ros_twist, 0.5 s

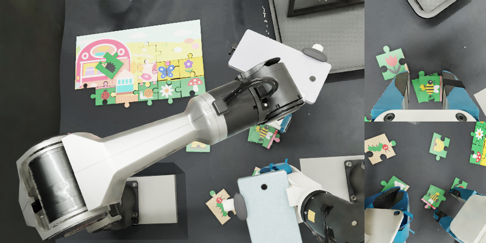R 23 -65 33, 31 33 -89, 93 9 36, 0. L 145 -82 31, 14 -11 -98, -56 -83 1, 52. Camera 1 0 703, 23 14 -96, -9 -98 -16

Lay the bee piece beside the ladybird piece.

right_twist: {linear: {x: 0.000, y: 0.000, z: 0.000}, angular: {x: 0.00, y: 0.00, z: 0.00}}
right_gripper: {position: 0.000}
left_twist: {linear: {x: 0.001, y: -0.002, z: 0.001}, angular: {x: 0.00, y: 0.00, z: 0.00}}
left_gripper: {position: 0.052}
